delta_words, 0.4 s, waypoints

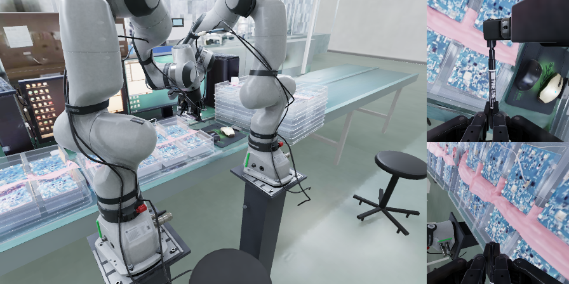R -163 454 1126, -33 69 -64, 21 72 66, 10. L -69 459 1076, 15 95 26, 40 -30 86, 8. Camera 647, 0 48 88, 100 -1 0

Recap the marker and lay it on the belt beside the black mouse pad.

R right 16 down 1 near 7 close 10 L right 0 close 7
